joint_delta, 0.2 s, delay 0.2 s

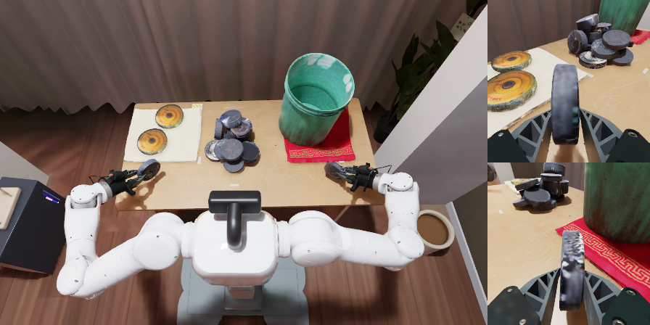R joints -103 -19 85 -64 50 -16 68, 376 -431 95, 53 70 -48, 80 -60 0, 20. L joints 131 -33 -121 -86 -42 -3 -58, 360 423 121, 66 -59 -46, -67 -74 -3, 25. Camera -191 -34 1238, 47 1 -88, 0 -100 -2

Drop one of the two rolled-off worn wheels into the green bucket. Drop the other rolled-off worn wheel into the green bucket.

R404533572450550500468480 L513492463388482575540475
